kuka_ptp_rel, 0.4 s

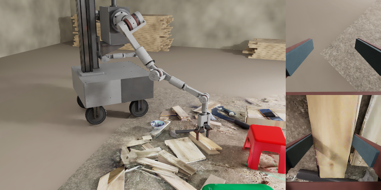R joints 119 -58 -55 -26 5 67 41, 429 -763 41, -1 -2 -100, -100 -2 1, 75. L joints -80 -89 102 -103 14 46 -17, 646 395 238, 75 1 -66, 0 -100 -2, 78. Torso joints 86. Base. Camera -604 -2114 972, 37 86 -34, 92 -39 0

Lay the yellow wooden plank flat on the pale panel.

R: PTP_REL {A1 -1.83, A2 -0.64, A3 0.01, A4 -6.33, A5 0.76, A6 4.53, A7 0.64}
R: GRIP(56.8)
